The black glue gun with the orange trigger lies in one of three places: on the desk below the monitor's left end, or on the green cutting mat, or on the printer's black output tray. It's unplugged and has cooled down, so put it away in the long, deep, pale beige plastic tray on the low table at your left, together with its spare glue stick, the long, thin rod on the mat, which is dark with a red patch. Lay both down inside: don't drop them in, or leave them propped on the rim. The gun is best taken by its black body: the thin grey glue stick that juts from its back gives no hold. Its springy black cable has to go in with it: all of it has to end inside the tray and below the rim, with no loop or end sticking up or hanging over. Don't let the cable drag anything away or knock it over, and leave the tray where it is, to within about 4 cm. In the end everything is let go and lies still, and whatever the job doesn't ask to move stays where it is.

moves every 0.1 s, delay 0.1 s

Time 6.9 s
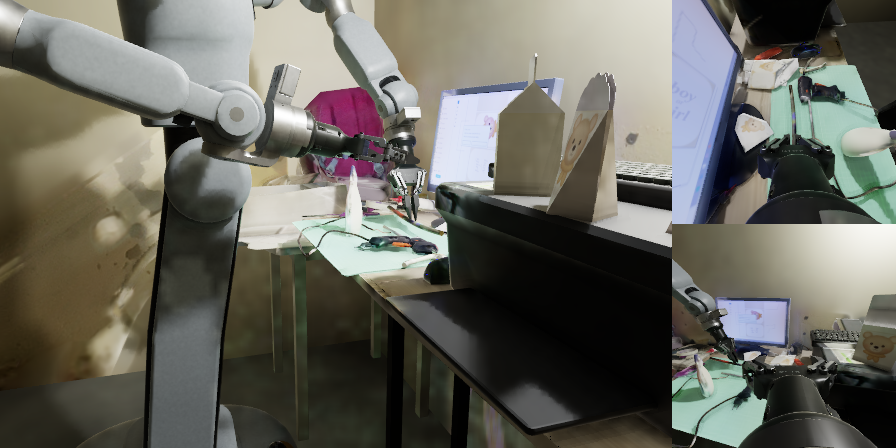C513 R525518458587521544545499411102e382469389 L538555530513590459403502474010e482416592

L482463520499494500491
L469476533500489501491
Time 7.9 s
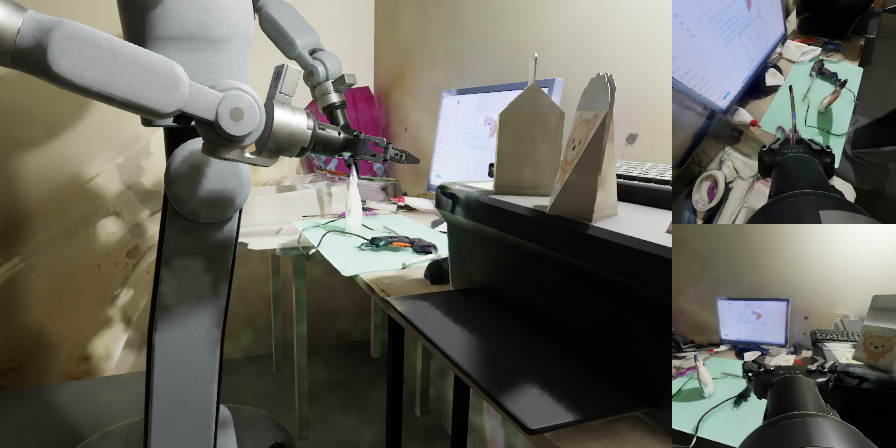C513 R525518458587521544545499411102e382469389 L505538572531591471428503431010e424406620

L457495542501481499491
L456497542502480499491
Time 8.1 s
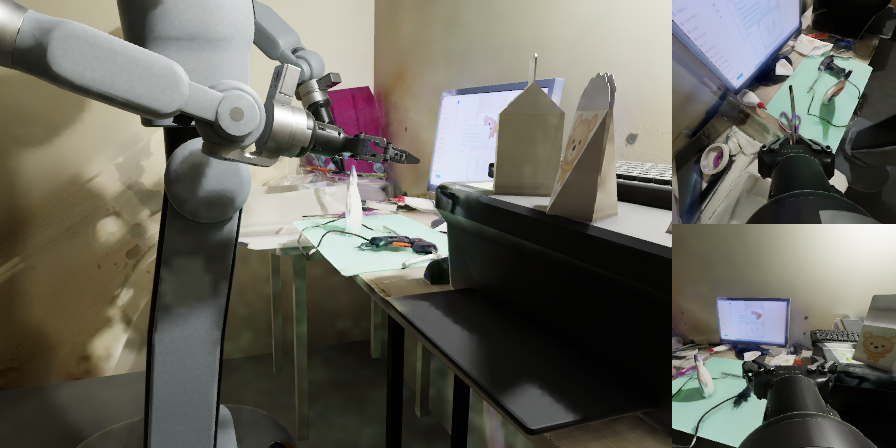C513 R525518458587521544545499411102e382469389 L496537581535591476438503421010e409405620

L454498545503479500491
L452501546504479500491
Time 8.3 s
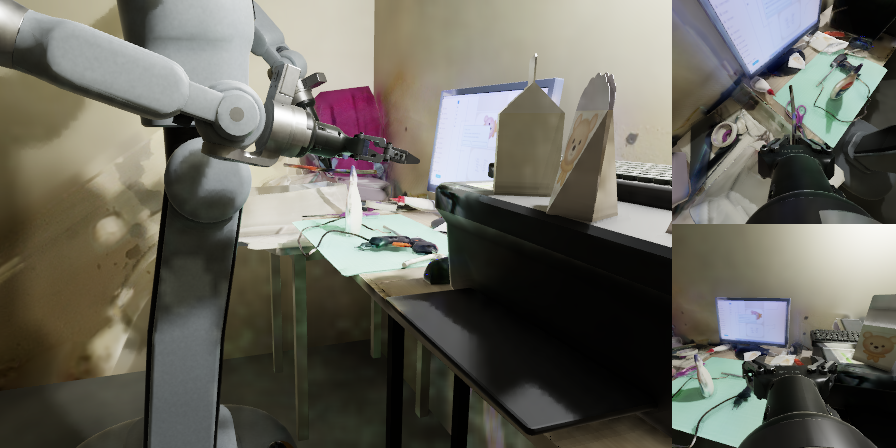C513 R525518458587521544545499411102e382469389 L488536591539591483451505413010e403398617

L451502545504479500491
L451502544504478500491
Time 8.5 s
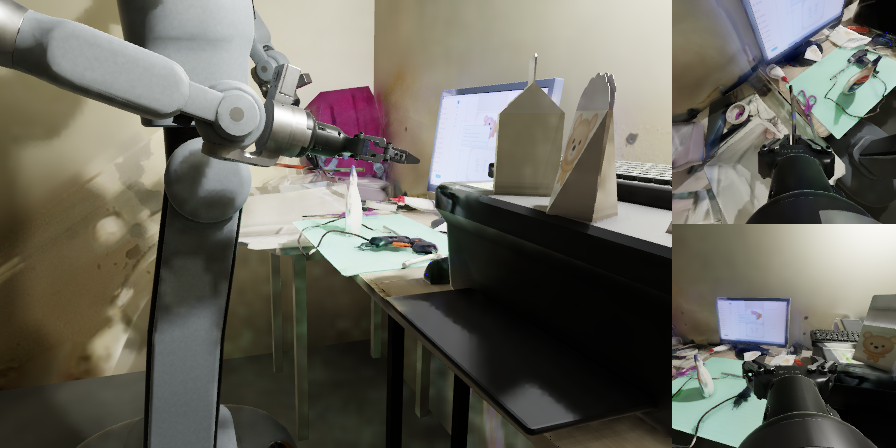C513 R525518458587521544545499411102e382469389 L478537600541591492465508407010e402390612

L452503545505478499491
L451503545505478499491
